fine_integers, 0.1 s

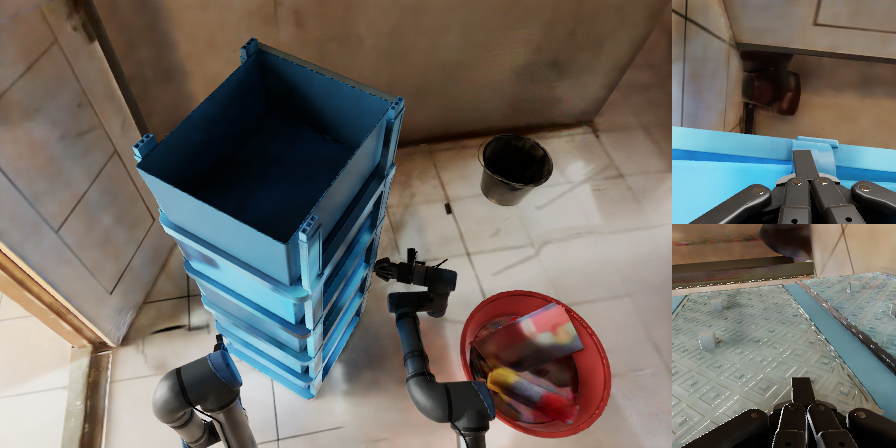R 837 0 293, 8 98 -17, -10 -17 -98, 0. L 491 471 216, 89 46 -4, -2 13 99, 0. Camera 3 4 1845, 54 8 -84, 19 -98 3
83675,30,29309,-17391,1473,-2,36,49071,47091,21630,8485,16240,14373,0

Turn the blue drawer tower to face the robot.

83079,53,29610,-17381,1427,3,4,49671,47148,21732,8524,16185,14333,0
